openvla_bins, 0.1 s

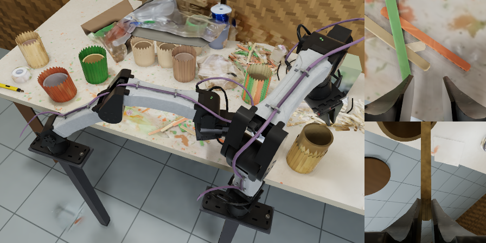R 379 -6 746, 42 47 78, 86 -49 -17, 9. L 88 39 972, 8 -4 100, 99 -13 -8, 27. Camera 852, 0 -62 -79

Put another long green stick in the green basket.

128 128 128 128 128 128 0 127 129 129 128 128 128 81
